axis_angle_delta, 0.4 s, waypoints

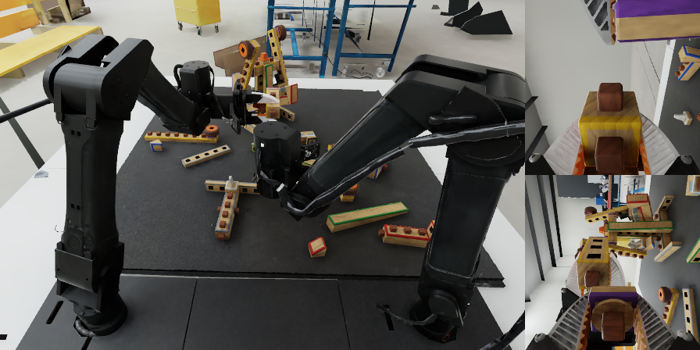R 330 -9 224, 100 -1 -4, -4 -3 -100, 30. L 407 -7 242, 0 -100 0, 0 0 -100, 31. Camera -218 11 557, 77 0 -64, 1 -100 1

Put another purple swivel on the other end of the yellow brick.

right position: 0.5 -0.1 1.5; rotation: 0.46 -0.73 -0.51 2.2; gripper: 2.0
left position: -0.2 -0.2 -0.3; rotation: 0.19 0.70 -0.69 1.1; gripper: 1.9
